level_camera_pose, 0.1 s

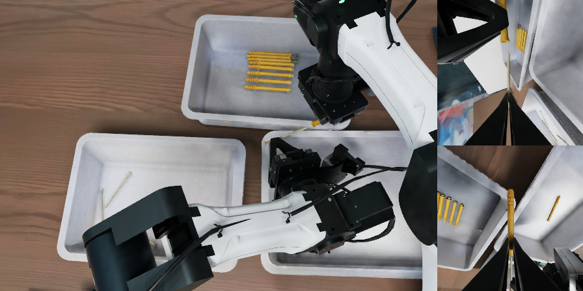R 111 726 344, -4 99 -10, 45 -8 -89, 7. L 28 713 292, -30 32 90, -8 93 -36, 2. Camera 873, -9 92 38, 100 10 0
R528682336496599490545492411007 L507678323470532590492593464002

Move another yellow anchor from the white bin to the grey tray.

R528682336496599490545492411000 L507678323470532590491593464000
